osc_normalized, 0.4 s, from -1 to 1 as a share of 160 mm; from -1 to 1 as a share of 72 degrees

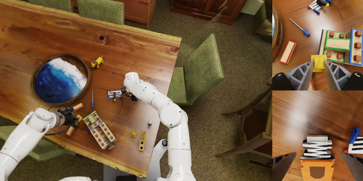R 596 -26 63, 25 2 -97, -9 100 0, 81. L 389 312 170, 32 -31 -90, -68 -73 1, 18. Camera 55 -39 1285, 41 -1 -91, -4 -100 -1

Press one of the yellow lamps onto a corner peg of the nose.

[0.001, -0.006, -0.004, -0.001, 0.000, -0.001, -1.00, 0.008, -0.158, -0.152, -0.014, -0.048, -0.124, 0.89]
